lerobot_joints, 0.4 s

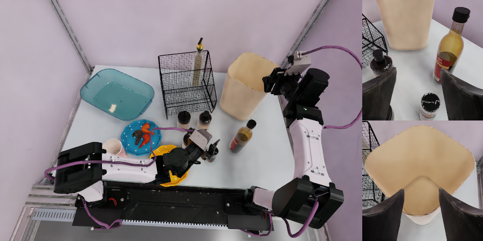R joints -15 75 70 -8 -24 -5, 419 -345 328, 97 17 -19, 17 -99 -1, 45. L joints -76 97 48 51 -35 1, 209 -122 225, 75 -66 5, -66 -75 1, 59. Camera -114 -8 864, 51 0 -86, 4 -100 2
{"right_j1.pos": -15.1, "right_j2.pos": 75.1, "right_j3.pos": 69.8, "right_j4.pos": -7.9, "right_j5.pos": -23.8, "right_j6.pos": -5.4, "right_grip.pos": 53, "left_j1.pos": -75.8, "left_j2.pos": 96.5, "left_j3.pos": 48.2, "left_j4.pos": 50.9, "left_j5.pos": -35.0, "left_j6.pos": 0.7, "left_grip.pos": 69}

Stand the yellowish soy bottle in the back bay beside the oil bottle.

{"right_j1.pos": -26.2, "right_j2.pos": 73.1, "right_j3.pos": 67.9, "right_j4.pos": -14.1, "right_j5.pos": -35.0, "right_j6.pos": -11.3, "right_grip.pos": 54, "left_j1.pos": -76.8, "left_j2.pos": 109.7, "left_j3.pos": 61.0, "left_j4.pos": 58.4, "left_j5.pos": -34.2, "left_j6.pos": 4.7, "left_grip.pos": 67}
